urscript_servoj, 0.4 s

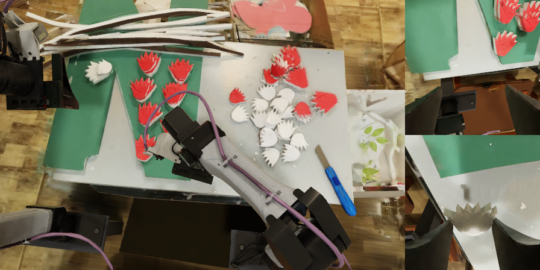R joints 47 95 64 -55 -5 -33, 189 -81 54, -1 11 -99, 99 -16 -3, 47. L joints 1 82 96 -84 12 -5, 260 246 255, 34 -20 -92, 4 -97 23, 79. Camera 51 -84 840, 28 3 -96, 11 -99 0
servoj([0.8249, 1.6624, 1.1222, -0.9533, -0.0910, -0.5814]) # right
rq_move(116) # right
servoj([0.0240, 1.4391, 1.6823, -1.4606, 0.2157, -0.0950]) # left
rq_move(25) # left

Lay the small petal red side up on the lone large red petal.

servoj([0.7042, 1.4640, 1.0541, -0.8130, -0.3055, -0.5276]) # right
rq_move(134) # right
servoj([-0.0308, 1.4090, 1.4489, -1.3146, 0.5475, -0.2926]) # left
rq_move(26) # left
